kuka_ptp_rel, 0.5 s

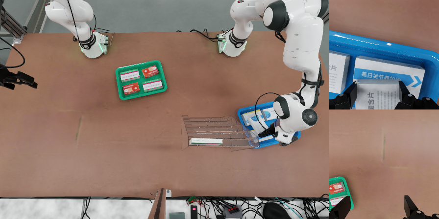R joints 1 0 -5 -92 1 88 -6, 533 -553 452, -8 1 -100, 4 -100 -1, 89. L joints -1 37 10 -103 -9 140 -11, 646 629 41, 0 0 -100, 41 -91 0, 69. Camera 848 28 1052, -34 -1 -94, 0 100 -1

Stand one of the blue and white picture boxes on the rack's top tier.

L: PTP_REL {A1 -1.44, A2 -7.48, A3 0.45, A4 -4.70, A5 1.61, A6 -0.55, A7 1.37}
L: GRIP(27.9)
